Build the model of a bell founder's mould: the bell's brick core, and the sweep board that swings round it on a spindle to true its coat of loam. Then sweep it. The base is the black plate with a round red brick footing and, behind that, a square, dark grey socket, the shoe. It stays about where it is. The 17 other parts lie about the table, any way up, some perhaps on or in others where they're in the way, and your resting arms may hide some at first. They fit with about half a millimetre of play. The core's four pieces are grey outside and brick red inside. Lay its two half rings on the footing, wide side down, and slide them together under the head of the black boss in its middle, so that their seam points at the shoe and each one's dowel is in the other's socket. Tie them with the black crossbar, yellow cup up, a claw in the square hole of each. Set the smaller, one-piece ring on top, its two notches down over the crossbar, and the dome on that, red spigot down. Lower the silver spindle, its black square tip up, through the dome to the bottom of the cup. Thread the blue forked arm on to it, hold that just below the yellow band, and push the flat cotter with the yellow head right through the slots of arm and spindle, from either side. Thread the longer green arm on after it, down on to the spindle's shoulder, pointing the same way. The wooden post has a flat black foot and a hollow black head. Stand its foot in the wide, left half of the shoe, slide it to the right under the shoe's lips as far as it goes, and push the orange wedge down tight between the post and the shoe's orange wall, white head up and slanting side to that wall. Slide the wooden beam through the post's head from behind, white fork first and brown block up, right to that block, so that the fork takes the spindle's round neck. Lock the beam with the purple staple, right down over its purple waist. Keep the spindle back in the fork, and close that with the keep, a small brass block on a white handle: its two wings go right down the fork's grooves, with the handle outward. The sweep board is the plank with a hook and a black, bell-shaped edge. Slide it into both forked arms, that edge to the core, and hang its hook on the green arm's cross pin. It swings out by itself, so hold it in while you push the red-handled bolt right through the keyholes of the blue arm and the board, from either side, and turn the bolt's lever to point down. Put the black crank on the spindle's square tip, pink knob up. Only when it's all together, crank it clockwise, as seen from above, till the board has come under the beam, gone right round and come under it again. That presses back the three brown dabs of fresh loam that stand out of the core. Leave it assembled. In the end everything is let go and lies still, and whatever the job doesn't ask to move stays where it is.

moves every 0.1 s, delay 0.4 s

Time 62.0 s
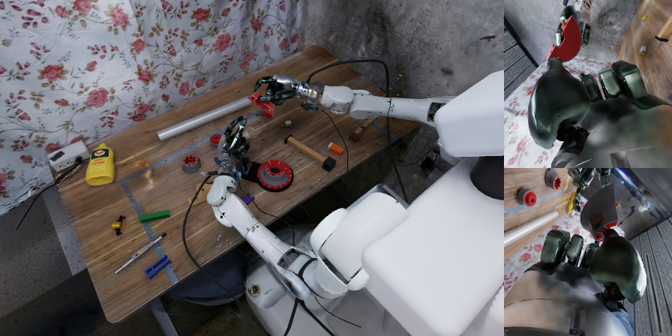C554 R509681451414500449551500414016e659665425 L495695437562451562480566573054e535696307

R520557483515504480490 L514522494484499503500
R519557480514504480490 L514522495484498503500
R514557474512504481490 L515522496484498503500
R509555469511504483490 L516521496484498503500
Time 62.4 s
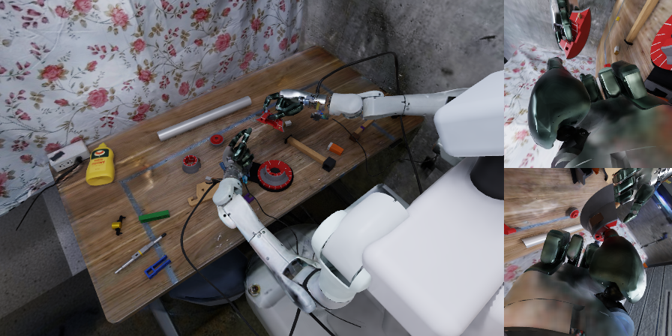C554 R517702449416537461545508411016e665661425 L499705434561470573475580554054e538697302

R502547469508503488490 L515517497485499503500
R499541474506502491490 L514514498488499502500
R498529484504501494490 L509507501492499502500
R499523490501500496490 L507505501494500501500e497500504
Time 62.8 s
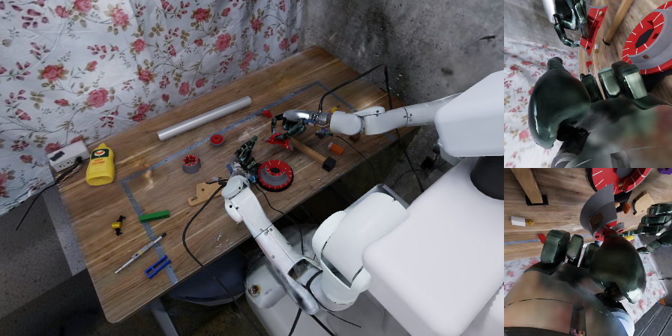C554 R522723441426563476541514410015e662666422 L504715432560491580470589533054e540697303

R499513496 L503501502497500501500e494500501
R499508497 L500500501
R499503498
R499501498
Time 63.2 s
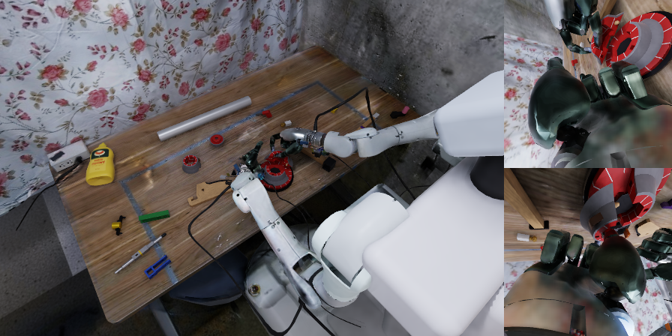C554 R522734436430569480541515410015e657672420 L507719432559501581468592522054e541697305

hold
hold
hold
hold
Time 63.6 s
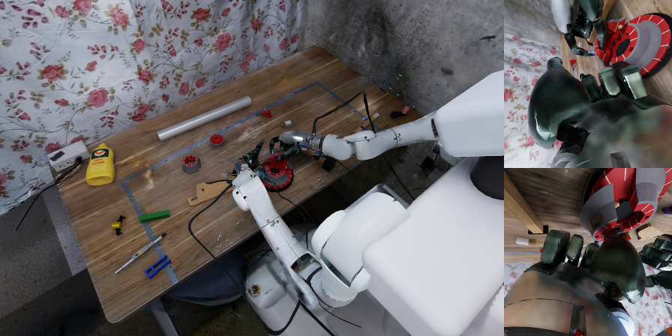C554 R522735436430569480541515410015e656674419 L507719432559502581467592521054e540697305

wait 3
R500501498501502501490
R500501498501504502490
R501507497500503501490
R502511500
R501510502
R501509500
R500505498
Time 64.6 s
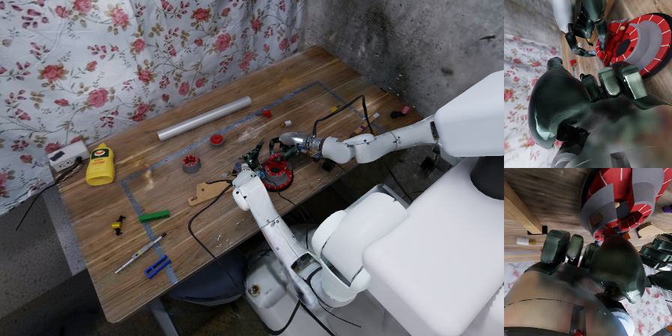C554 R521736434429568483538517409015e656675418 L507719432559502581467592521054e540697305

R500503496
R499502494
R498502492
R499502492
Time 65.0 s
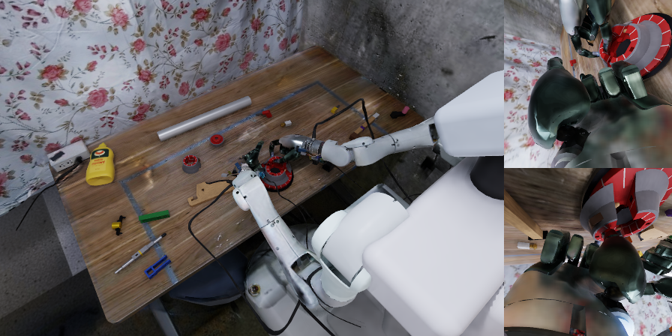C554 R521739434428568483538517409015e655676416 L507719432559502581467592521054e540697305

R500502493
R500502494
R499502492
R498502491
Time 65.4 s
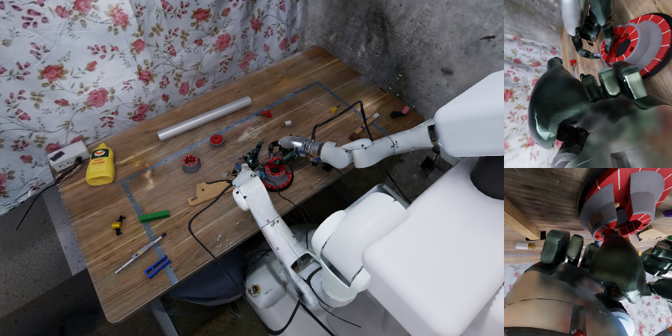C554 R520739433428568483538517409015e655677416 L507719432559502581467592521054e540697305

R498502491
R499502492
R499502492
R499502492
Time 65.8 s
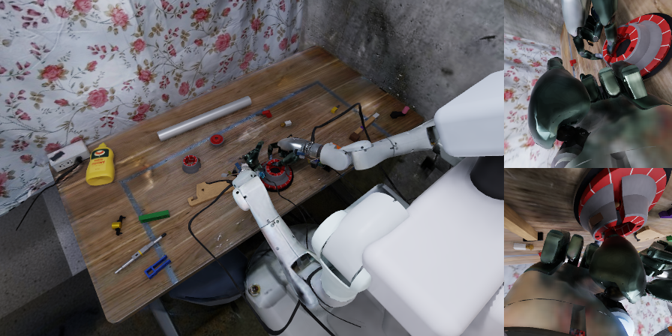C554 R520739431428568484537518409015e654678415 L507719432559502581467592521054e540697305

R499502492
R499502492
R499502492
R499502492
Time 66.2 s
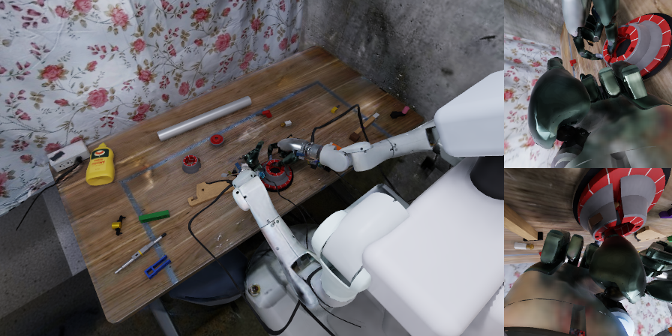C554 R520739431428568485537518409015e653679415 L507719432559502581467592521054e540697305

R499502492
R499502492
R499502492
R499502492
R499502492
R499502492
R499502492
R499502492
R500501495
R500500498500500500490
R500500498500500500518
R500501498499500500518
R500501498499499500513
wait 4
R507495502
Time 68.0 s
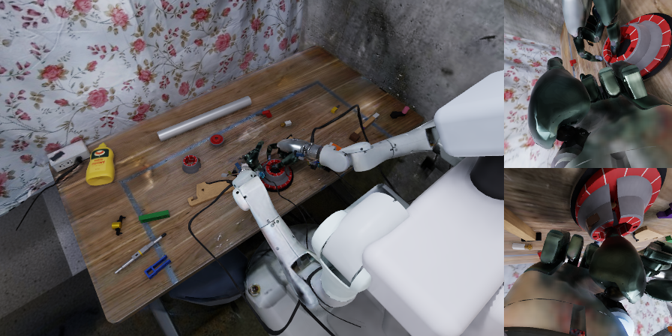C554 R519739430428568484537518409028e653679415 L507719432559502581467592521054e540697305

R512489503
R518481504
R522476503
R514483502
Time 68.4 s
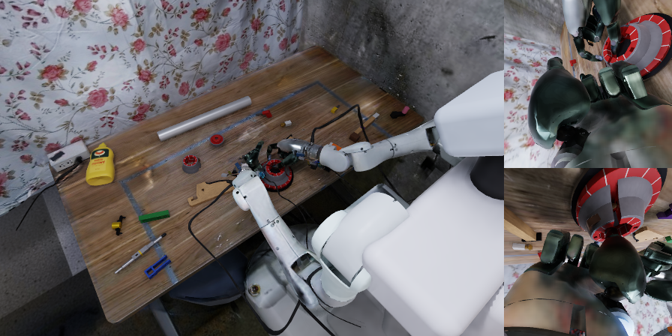C554 R520738431429568484538518409028e655677415 L507719432559502581467592521054e540697305

R504492499
R500499498
hold
hold
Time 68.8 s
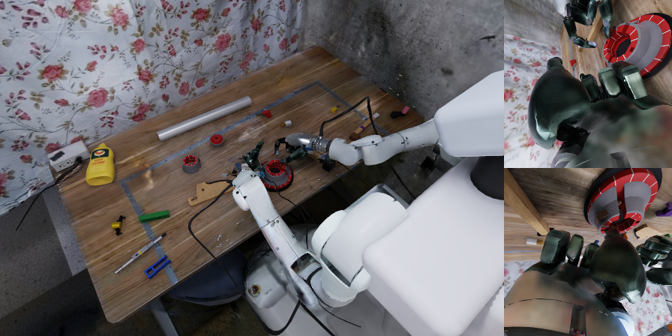C554 R528731433429568484537518409028e661673417 L507719432559502581467592521054e540697305

hold
R499493497
R497487496
R496480499498498499500
R496476502496496498500
R498488515493491494471
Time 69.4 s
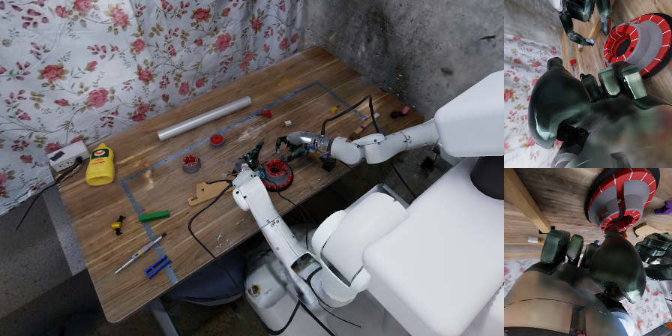C554 R528731432429568484538517409028e662672418 L507719432559502581467592521054e540697305

R498504525489486491471
R502521533490487491495
R504530532492489492500
R506532517494493493500
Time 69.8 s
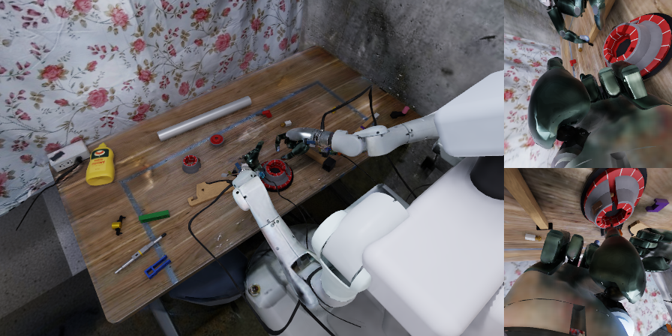C554 R527726432436570469548505413004e661666423 L507719432559502581467592521054e540697305

R506527510497497496500
R503518500498498499500
R505515500
R503510499
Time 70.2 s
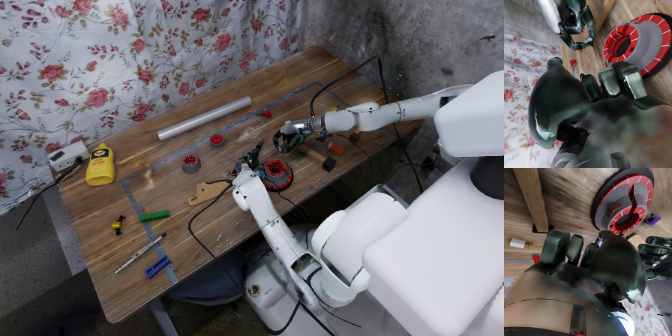C554 R528735441448572454559491420000e660660428 L507719432559502581467592521054e540697305

R502507498
R500503499
hold
hold
